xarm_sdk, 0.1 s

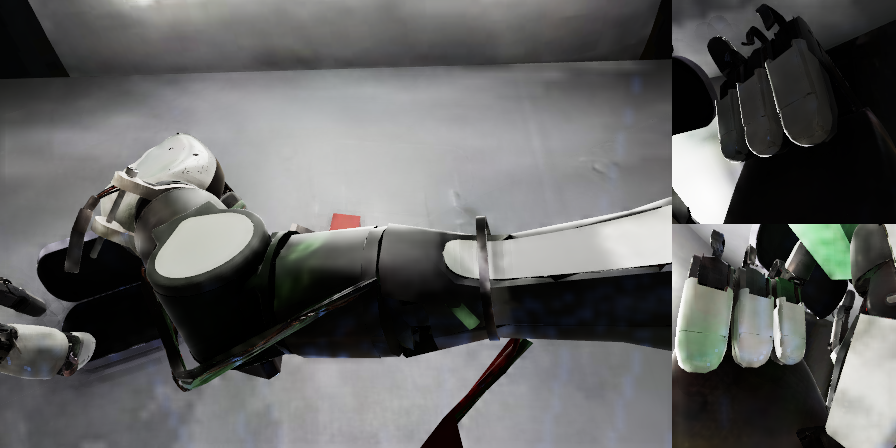R 422 187 69, -4 10 -99, -89 -45 -1, 28, tips 18 95 80, 18 41 86, 22 76 16, 40 75 8, 57 72 -1. L 391 325 27, 66 -53 -53, 60 80 -6, 56, tips 32 -109 76, 34 -27 79, 18 -74 12, 32 -73 -2, 46 -74 -15. Camera 168 42 497, 58 4 -81, 0 -100 -5
right.set_servo_cartesian([422.5, 187.1, 68.9, -179.3, 6.4, -62.9])
right.set_gripper_position(255)
right.move_thumb(17.7, 94.7, 80.5)
right.move_index(18.3, 41.1, 86.2)
right.move_middle(22.3, 76.0, 15.8)
right.move_ring(39.7, 74.7, 7.6)
right.move_little(57.2, 72.4, -1.0)
left.set_servo_cartesian([391.0, 324.9, 26.8, -173.3, 58.0, 149.0])
left.set_gripper_position(502)
left.move_thumb(32.1, -109.4, 75.9)
left.move_index(34.1, -27.0, 78.8)
left.move_middle(17.6, -73.6, 11.7)
left.move_ring(32.2, -73.4, -1.7)
left.move_little(45.6, -74.0, -15.1)

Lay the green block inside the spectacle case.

right.set_servo_cartesian([418.8, 208.8, 52.0, -179.6, 6.0, -67.3])
right.set_gripper_position(91)
right.move_thumb(17.7, 94.9, 80.5)
left.set_servo_cartesian([390.9, 325.0, 26.9, -173.4, 58.1, 149.1])
left.set_gripper_position(488)
